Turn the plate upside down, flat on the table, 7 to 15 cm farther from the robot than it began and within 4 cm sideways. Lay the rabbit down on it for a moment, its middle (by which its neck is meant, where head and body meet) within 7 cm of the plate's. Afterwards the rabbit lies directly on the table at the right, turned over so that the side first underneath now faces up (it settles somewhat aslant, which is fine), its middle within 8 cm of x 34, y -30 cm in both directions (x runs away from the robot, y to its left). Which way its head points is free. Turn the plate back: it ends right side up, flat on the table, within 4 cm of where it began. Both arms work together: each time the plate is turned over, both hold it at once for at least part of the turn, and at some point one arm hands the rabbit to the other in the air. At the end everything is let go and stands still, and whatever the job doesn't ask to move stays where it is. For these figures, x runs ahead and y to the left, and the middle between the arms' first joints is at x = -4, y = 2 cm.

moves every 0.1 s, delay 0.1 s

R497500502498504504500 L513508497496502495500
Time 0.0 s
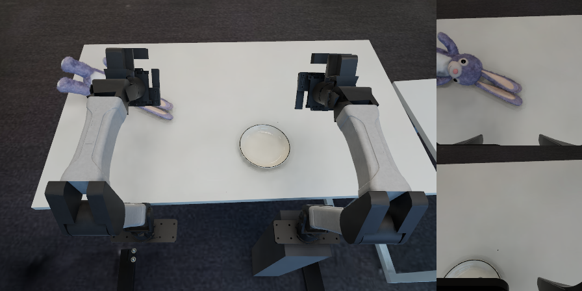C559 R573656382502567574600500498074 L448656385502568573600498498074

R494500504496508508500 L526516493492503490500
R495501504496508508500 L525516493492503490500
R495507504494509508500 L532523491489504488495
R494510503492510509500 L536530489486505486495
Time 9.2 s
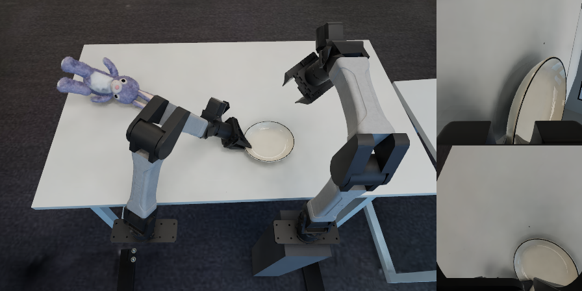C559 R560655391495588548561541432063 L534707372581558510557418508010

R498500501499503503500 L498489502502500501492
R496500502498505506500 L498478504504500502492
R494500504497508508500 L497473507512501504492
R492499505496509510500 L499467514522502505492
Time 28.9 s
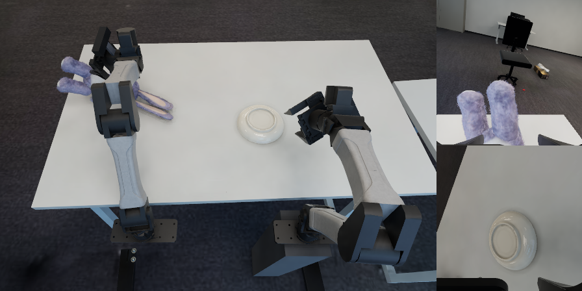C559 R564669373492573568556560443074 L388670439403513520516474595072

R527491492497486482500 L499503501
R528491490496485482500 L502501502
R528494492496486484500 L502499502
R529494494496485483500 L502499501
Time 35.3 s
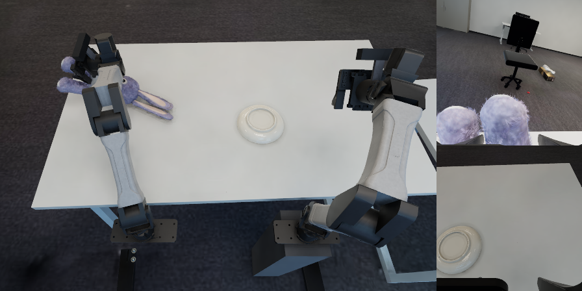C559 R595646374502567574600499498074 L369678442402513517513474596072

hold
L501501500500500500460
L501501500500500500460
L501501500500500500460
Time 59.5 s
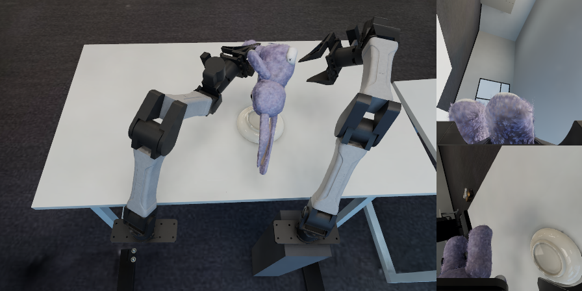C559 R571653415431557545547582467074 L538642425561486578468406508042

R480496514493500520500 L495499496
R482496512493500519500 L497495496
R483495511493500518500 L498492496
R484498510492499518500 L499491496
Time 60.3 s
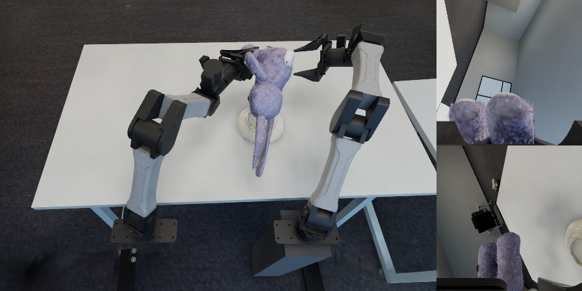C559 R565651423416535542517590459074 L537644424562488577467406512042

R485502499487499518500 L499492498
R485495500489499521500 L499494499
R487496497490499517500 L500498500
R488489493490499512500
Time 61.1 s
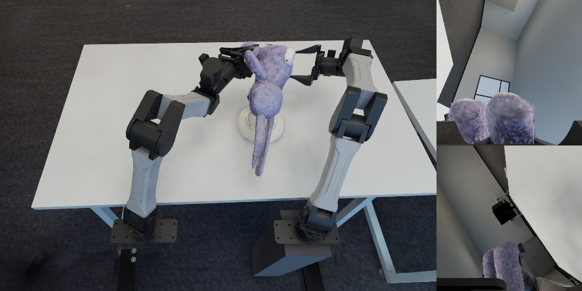C559 R563656425411523539498584445074 L537641424562486577466407511041

R492487494
R495493496
R499499499
R501504501
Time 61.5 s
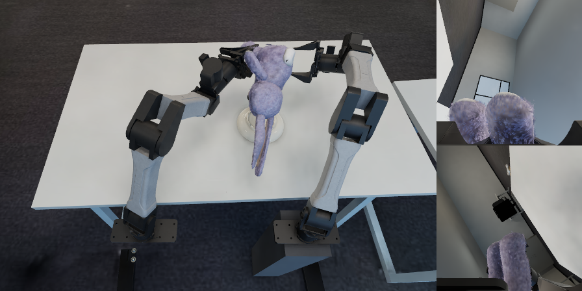C559 R561651423410522538498585447074 L537641424562486577466407511041

R501505501
R501504501
R501505501
R501504501
R501504501
R501504501
R501504501
R501504501
R501504501
R501504501
R501504501
R501503501
R500503501
R500503501
R500503501
R488502503498498499500
R476501506496495499500
R466499506497495499500
R464497507501496498500
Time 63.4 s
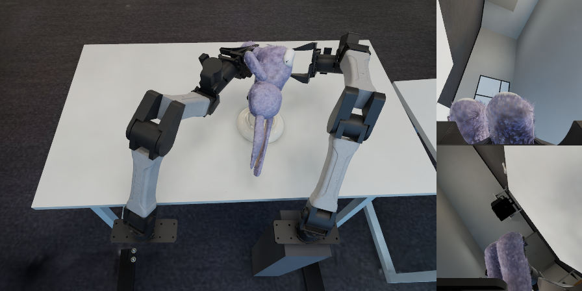C559 R557652423409523535499582443074 L537641424562486577466406511041

R470493503
R478490499
R485482497
R487474496
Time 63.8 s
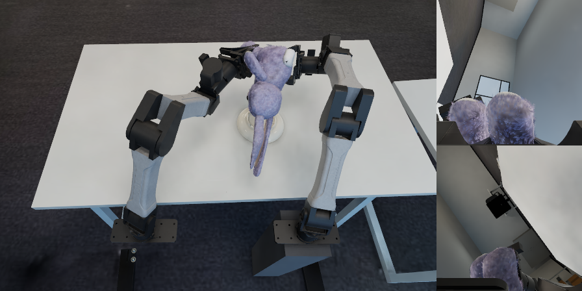C559 R548658425408525531502581441074 L537641424562486577466406511041

R487471495503500500500
R486473494504500500500
R487477494504500500500
R487478494
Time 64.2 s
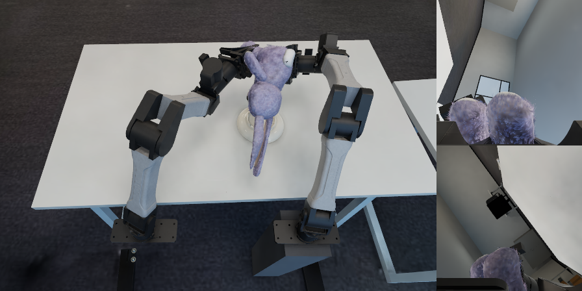C559 R545657425408525531502581441074 L537641424562486577466406511041

R487478495
R490477495504500499500
R493476495504500499500
R495476495505500499500
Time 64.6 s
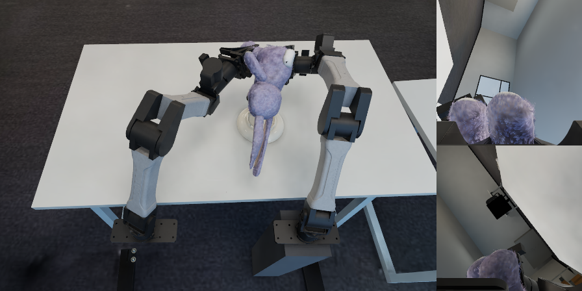C559 R542657425408525531501580440074 L537641424562486577466406511041

R495476495505500500500
R496477495505500500500
R496477494505499499500
R496479495504499499500
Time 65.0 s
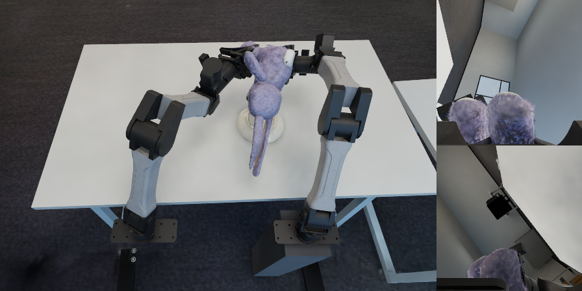C559 R542656425409525532501580440074 L537641424562486577466406511041

R497485497504499499500
R499491501504500500500
R501495502
R501496501
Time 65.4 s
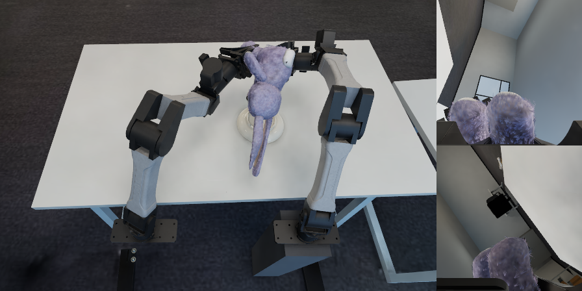C559 R541652424408524532502582442074 L537641424562486577466406511041

R501498500
R501498500
hold
hold
R501500500500500500460
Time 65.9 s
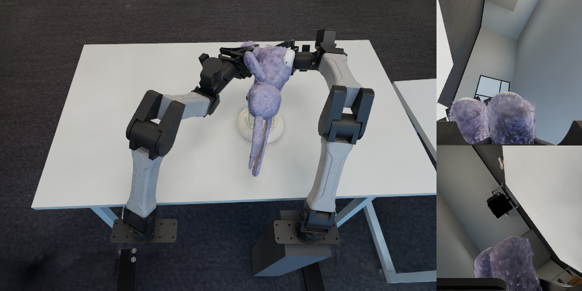C559 R541652424408524532502582443074 L537641424562486577466406511041

R501501499500500500460
R501501499500500500460 L501505498
R500501499500500500460 L502508497
R500502499500499500460 L501507498
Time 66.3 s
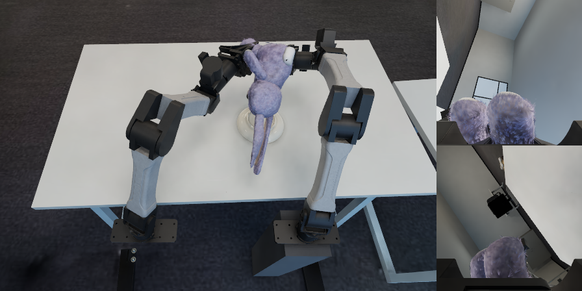C559 R541652424408524532502582443044 L536640425561485578465407509041

R501502499500500500460 L501507498
L502507497
L501507498
R500502499 L501507498
R500502499 L501507498
L501506498
L501506498
L501506498
L501504498
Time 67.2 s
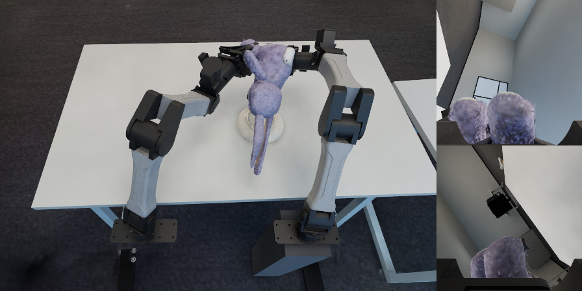C559 R541652424408524532502582443043 L536640424561485578465407510041

L501503499
L501502499
R500498500 L501502499
R500498500 L501502499
R500498500 L500502499
R500498500
R500498500
R500498500
R499498500 L500501500501500500535
R500498500 L500501500501499501535
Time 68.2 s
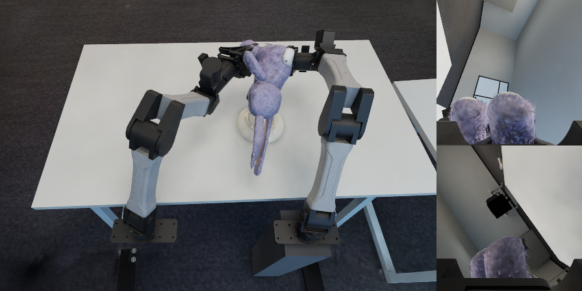C559 R540653424408525532502582443043 L536641424562486577465407510041

R500498500 L500501500500499501532
R499498498 L500497502501498500511
R499495497499498502490 L501496501
R499496497 L501492502502498499500
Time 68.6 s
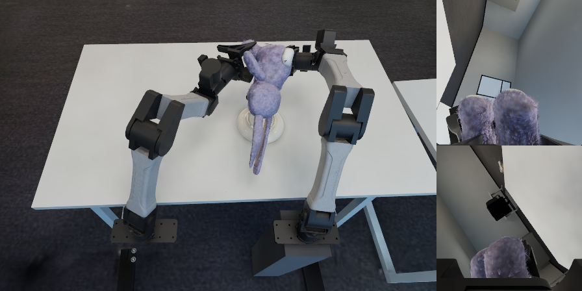C559 R541653424409526533503582443043 L536643424563488577467406512074

R499497498 L500492502502498498500
R499496499 L499493502501498498500
R500497499 L498493501
R500497499 L490496495
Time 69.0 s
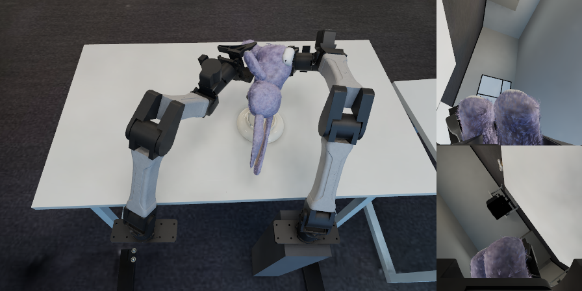C559 R541653424409525533502582442043 L536643424563487577467406512074

R500497500 L482498489
R505499500501503495490 L471504483
R511500500501507490490 L462504479
R513500501501509488490 L462505480
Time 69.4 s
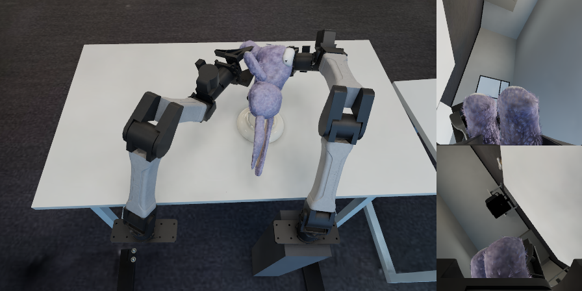C559 R541653423409526531503581442043 L533645419562486577466406510074

R521501502503512482490 L464502482502501503500
R529504501502515478490 L469499482505502506500
R538512503502517473490 L478493483509504511500
R543519505502517470490 L484489486513505515500
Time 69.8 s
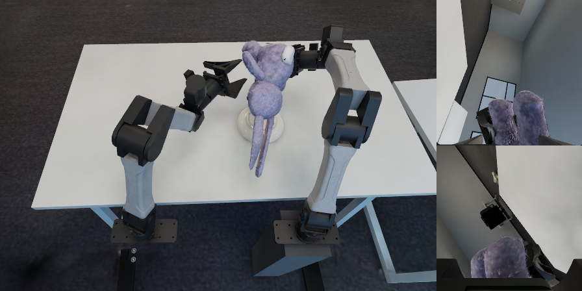C559 R545650420416537538509581441043 L524653414563492577472405513074

R546524505500516469490 L491490488514506518500
R549527505499515468490 L493494488514506520500
R552528504498514468490 L496497489515506521493
R554527503497513467490 L497495491516506520493
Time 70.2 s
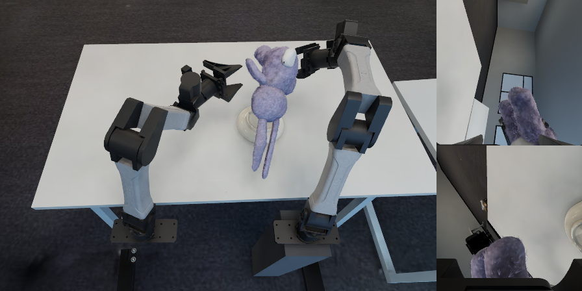C559 R557653420435559548522575438043 L523657410570503572495400508067

R556527502496512467490 L498493493517506520492
R558527501496511466490 L500490495518506519493
R560529500494510466490 L503486497520507519490
R561533498492510467490 L505482497521507518495
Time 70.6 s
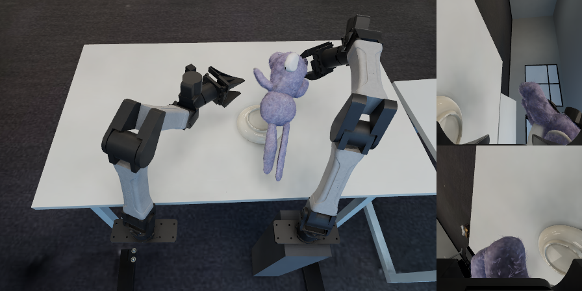C559 R568656419455573551534567434043 L524665407573515567517401504055

R562535499490509467490 L507482498521507518490
R563541498487508468490 L511483497521508518494
R562546499485507468490 L513485497520508518491
R563553499482507469490 L513487499520507518494
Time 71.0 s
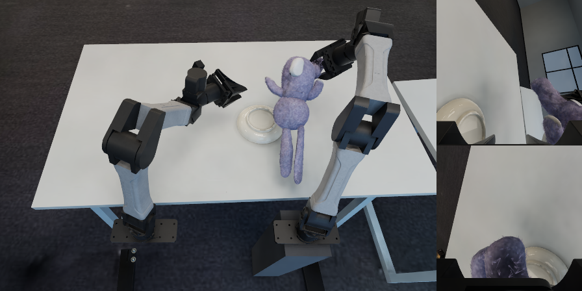C559 R584657418484584551548552429043 L527671405574526561540409490038

R562557497480507469490 L512490502520506518490
R561555496479506469490 L512493505519505519494
R559552494479505469490 L512497507518504519490
R557550493478504469490 L512501509518504519494
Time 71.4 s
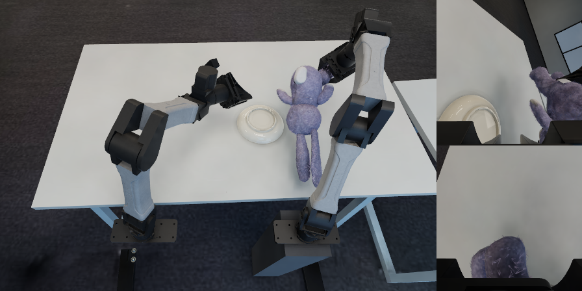C559 R595666418505591541554532422043 L532674402574534558555420476024

R553552493480503474490 L511506510516503519491
R549552493483502478490 L509510510514502518495
R541548493485501483490 L507507511512501515500
R535548490486501488490 L506504512512501513496
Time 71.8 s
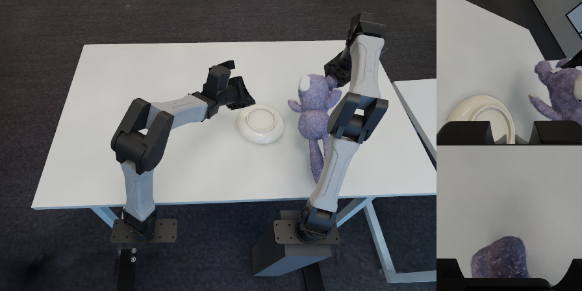C559 R605673419524591533556515419043 L536678400571542556567435464012

R531551487486501492490 L505502513511501512494
R527552487487501494490 L505501512510500511505
R523547486487501494490 L504500511508500509500
R518539487489501494490 L504499510508500508496
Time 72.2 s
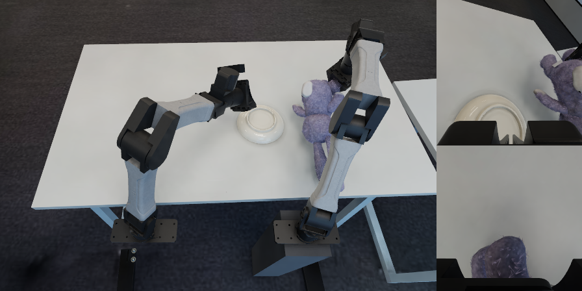C559 R611680419528591530556510418043 L538682401567547557574448457004

R516534488490500494490 L504498511507500507500
R515531487490500495490 L504499511507500507500
R515528487490500494490 L505499510507500507500
R516527488491500494490 L505499509507500508500
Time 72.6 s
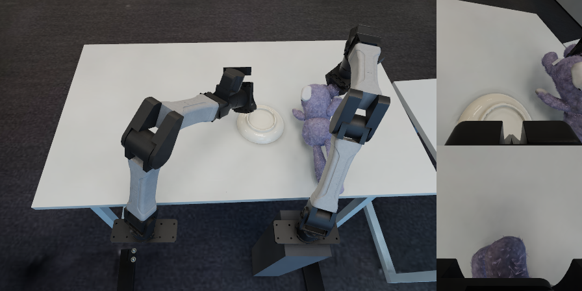C559 R611684419528592529556509418043 L539685401564551557577456453000

R515527488491501494490 L504497510506499506500
R515525487491501495490 L503494511505499503500
R515522487491501494490 L501492511504498500500
R515521488492501494490 L500491510503498500500
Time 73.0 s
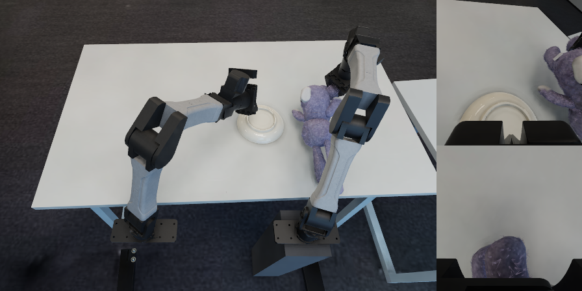C559 R611685419528592529556509418043 L540687401562553558578463450000

R515522488492501494490 L500491510502498499500
R515521487491501495490 L501491510502498499500
R513517488492500495490 L501492508
R510512492494500496490 L499496506
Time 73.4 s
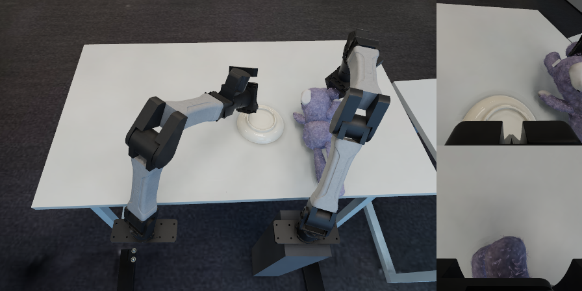C559 R613687418530592526556505417043 L540685402562552559579464450000

R505512494495500498490 L498500503
R501510498497500499490 L499501502
R499510499 L499501501
R499509499
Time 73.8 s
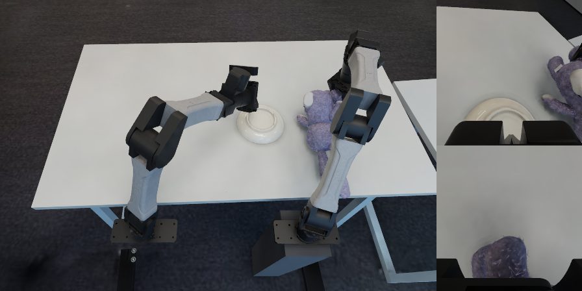C559 R616688416534591523556501417043 L540685403561552560579464450000

R498506500
R498503501
R498503501
R498503501
R498503501
R498503501
R498503501
R499503501
R499502500
R499502500
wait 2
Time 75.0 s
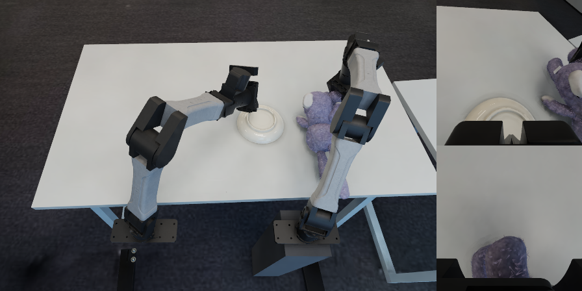C559 R616690416534592522556500417042 L540685403561552560579464450000

R499503500500500501532 L502506500503501506500
R499504500500500501532 L505513500506503513500
R499500500500500501530 L507519499508505519500
R500493501501500500509 L509523497510506522500
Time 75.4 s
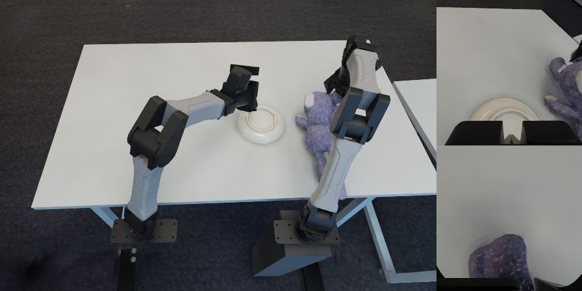C559 R615693415532592520556499417075 L540687404557556561582472450000

R499478502504500497500 L510522495511507523500
R499467502505500495500 L507520497512507523500
R499453500507500493500 L504513499509505517500
R499438499509501490500 L501507500507504510500
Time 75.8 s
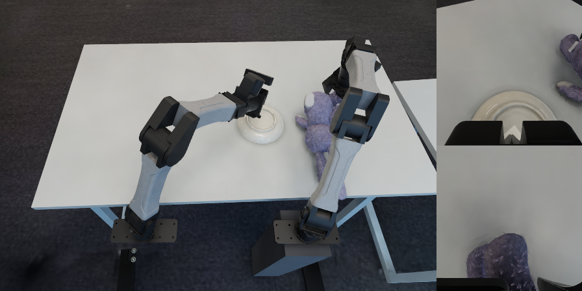C559 R615693415532593519556498417074 L542693403549561562582491443000

R498432500511501489500 L501502499504503505500
R496424497514493489500 L503501498503502503500
R494420492517486490500 L504501497502502502500
R493422481515482491500 L504501496502502502500
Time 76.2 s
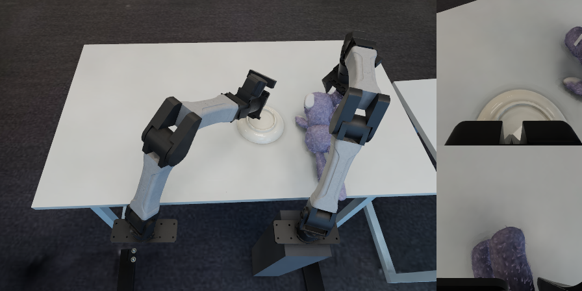C559 R614685414537590524559497419074 L541694404546562563582498442000

R491428474512480493500 L505501496
R491437474510481494500 L505502496
R490442473509482495500 L503501498
R490444471509483495500 L501502499
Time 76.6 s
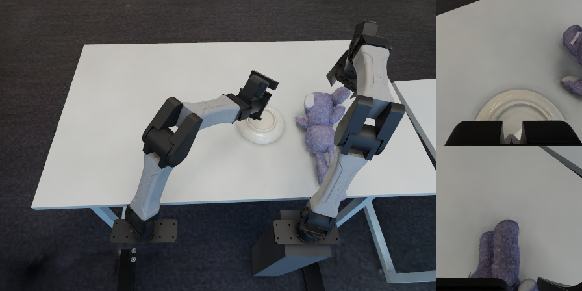C559 R611670407536585538572501430074 L542694403547562563581500441000

R492443469510483495500 L499502500
R494442467511484495500 L499502500
R494442466511484494500 L499502500
R493445465510484494500 L499502500
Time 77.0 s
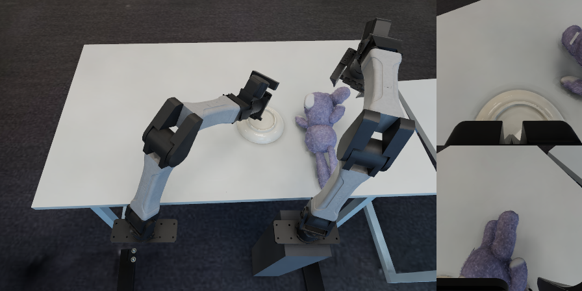C559 R608657397530582549583503444074 L542694403547562563580500441000

R490449463510482495500 L499502500
R488453460509481495500
R488457461508482495500
R484461461510479494500
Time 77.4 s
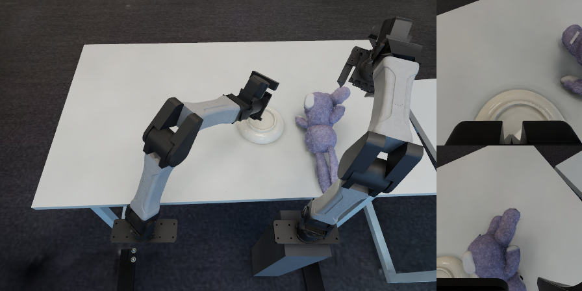C559 R605647387523578558591504459074 L542694403547562563580500441000

R482466463510478494500
R484472469509482495500
R484481477509482494500
R483492481508483495500
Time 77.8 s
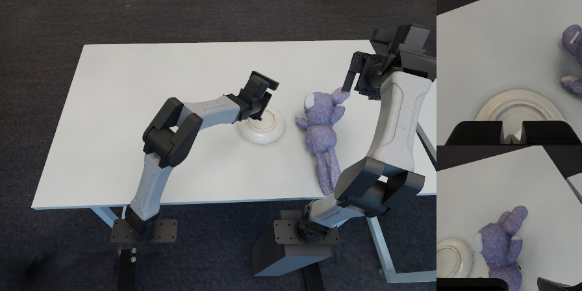C559 R602642379515574565597504474074 L542694403547562563580500441000

R484496484508483495500
R489491488508487495500
R491488492508490495500
R494487494508493495500
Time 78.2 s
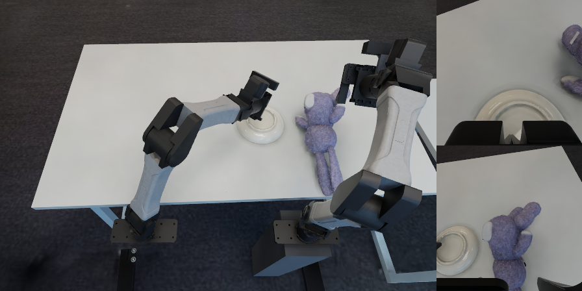C559 R597646375505572569599503490074 L542694403547562563580500441000

R494489494507495496500
R494490494507495496500
R494490495507495496500
R494490495507495496500
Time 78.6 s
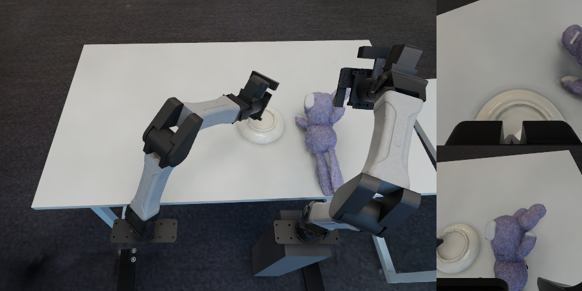C559 R596649375502571570600503495074 L542694403547562563580500441000

R495487495507496496500
R496484495506497496500
R497482495506498497500
R497481495507499497500
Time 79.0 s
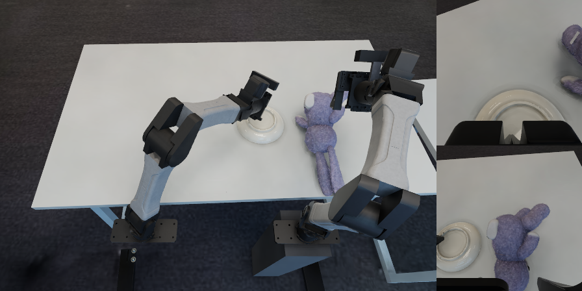C559 R596650375500571571600502497074 L542694403547562563580500441000

R497481495507499497500
R498481495506499496500
R498484496505500497500
R500490498503500498500
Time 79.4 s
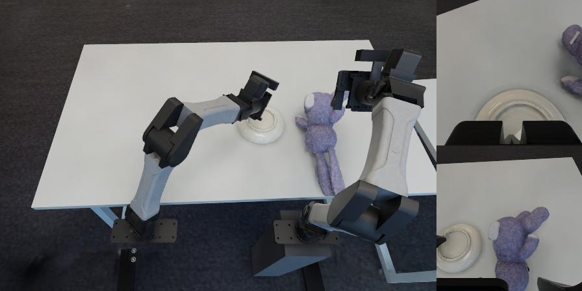C559 R595648374501568573600501498074 L542694403547562563580500441000

R501495500
R501497501
R501497501
R501497501
R501497501
R501497501
R501497501
R501497501
R501497501
R501497501
R500498500
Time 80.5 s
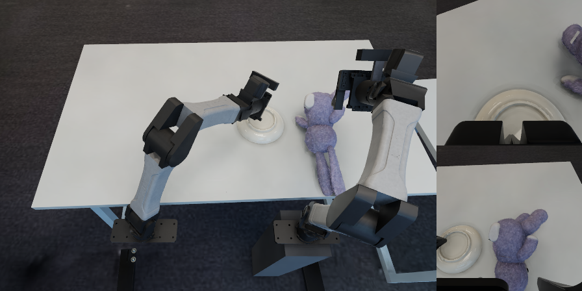C559 R595646374501567574600500498074 L542695403547562563580500441000

hold
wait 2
L501507501
L503514502
L502519501
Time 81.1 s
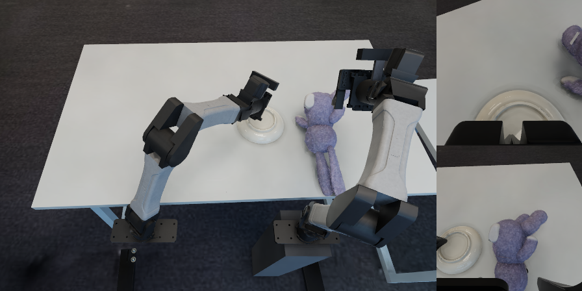C559 R595646374501567574600500498074 L543695404547560564580500441000

L499521499
L497519498498500502500
L498516497497500502500
L496518495496500503500
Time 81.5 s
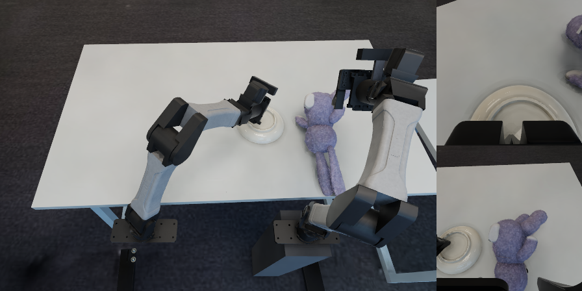C559 R595646374502567574600500498074 L543701403546562563580500441000

L494524493495500504500
L481530494495499506500
L468535496494497509500
L456534495493498509500
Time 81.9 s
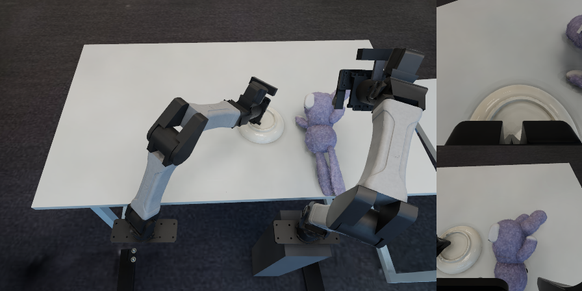C559 R595646374502567575600500498074 L543701403547561564580500441000

L444534496492498509500
L433533498492498510500
L428532500493497510500
L442532499493497511500
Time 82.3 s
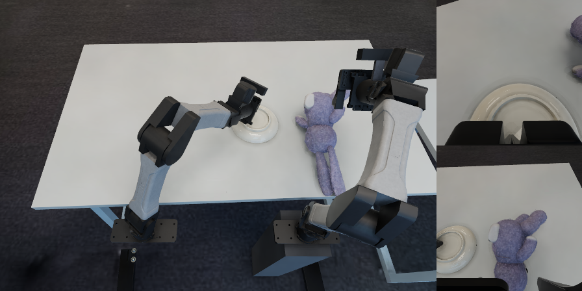C559 R595646374502567575600500498074 L532701404549561563580497440000

L443531498493498511500
L441531496493498510500
L447531494493498510500
L442530496493497510500
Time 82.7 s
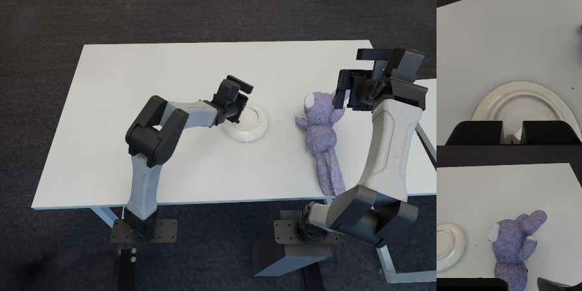C559 R595646374502567575600500498074 L523701405549561563580497440000

L440530496493497510500
L447530495493497510500
L443529496493497510500
L440529495493497510500
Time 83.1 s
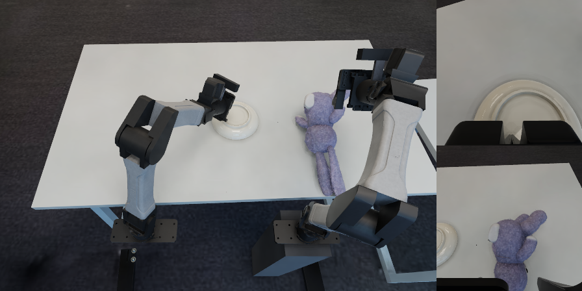C559 R595646374502567575600500498074 L512701407549561563580497440000

L448528493493497509500
L449528494493497509500
L451528493493497509500
L453527492493497509500
